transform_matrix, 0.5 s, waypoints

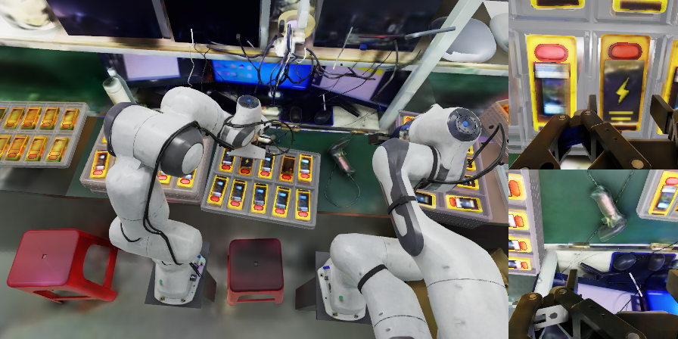R 346 -354 392, 45 1 -89, -2 100 0, 88. L 437 90 84, -2 0 -100, 5 100 -1, 58. Camera -186 32 1152, 47 2 -88, 8 -100 2
right matrix: -0.892 -0.020 0.452 0.346 -0.019 1.000 0.007 -0.354 -0.452 -0.002 -0.892 0.392; gripper: 0.088
left matrix: -0.998 0.054 -0.020 0.437 0.054 0.999 -0.005 0.090 0.019 -0.006 -1.000 0.084; gripper: 0.058

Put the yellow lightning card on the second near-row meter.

left matrix: -0.998 0.055 -0.006 0.443 0.055 0.998 0.002 0.094 0.006 0.001 -1.000 0.074
